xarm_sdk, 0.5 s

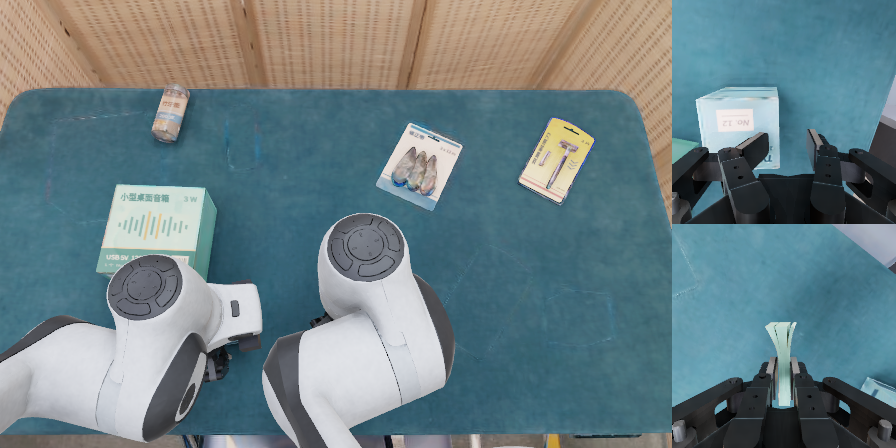R 378 -12 143, 0 0 -100, -62 78 0, 11. L 324 190 95, -3 -1 -100, -96 -28 4, 38. Camera 243 8 859, 37 2 -93, 8 -100 1
right.set_servo_cartesian([377.7, -11.8, 142.7, 179.9, 0.0, -141.4])
right.set_gripper_position(110)
left.set_servo_cartesian([324.4, 189.6, 95.3, 177.9, -0.1, -73.9])
left.set_gripper_position(378)

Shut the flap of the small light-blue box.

right.set_servo_cartesian([375.6, 21.5, 142.9, 179.8, -0.1, -138.0])
right.set_gripper_position(0)
left.set_servo_cartesian([324.3, 192.0, 122.0, 178.1, -0.1, -73.8])
left.set_gripper_position(379)
